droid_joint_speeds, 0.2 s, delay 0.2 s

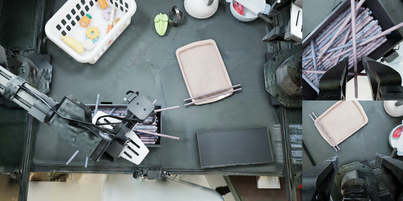R joints -20 -44 29 2 84 -3, 54 -279 278, 10 34 -94, 96 -27 0, 62. L joints -33 17 -12 13 83 -87, -204 74 171, 18 -14 -97, -62 -79 0, 21. Camera -250 -8 838, 21 3 -98, 1 -100 -3

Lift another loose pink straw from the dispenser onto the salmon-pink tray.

[0.00, 0.00, 0.00, 0.00, 0.00, 0.00, 0.00, 0.00, -0.02, -0.18, -0.01, 0.20, 0.05, 1.00]
